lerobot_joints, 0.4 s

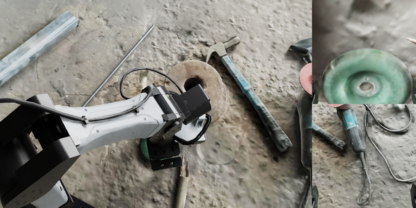R joints -14 77 97 -84 -7 -10, 275 -277 295, 46 1 -89, -3 -100 -2, 98. L joints -32 97 55 -48 0 20, 235 83 18, 1 0 -100, -79 -62 -1, 98. Camera 54 6 804, 32 16 -93, 44 -90 0
{"right_j1.pos": -13.7, "right_j2.pos": 77.0, "right_j3.pos": 97.1, "right_j4.pos": -83.6, "right_j5.pos": -6.6, "right_j6.pos": -10.4, "right_grip.pos": 100, "left_j1.pos": -32.1, "left_j2.pos": 96.6, "left_j3.pos": 55.5, "left_j4.pos": -48.3, "left_j5.pos": -0.2, "left_j6.pos": 19.8, "left_grip.pos": 100}

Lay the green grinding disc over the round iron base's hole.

{"right_j1.pos": -13.7, "right_j2.pos": 77.0, "right_j3.pos": 97.1, "right_j4.pos": -83.6, "right_j5.pos": -6.6, "right_j6.pos": -10.4, "right_grip.pos": 100, "left_j1.pos": -31.9, "left_j2.pos": 97.5, "left_j3.pos": 54.4, "left_j4.pos": -47.8, "left_j5.pos": 0.0, "left_j6.pos": 20.6, "left_grip.pos": 81}
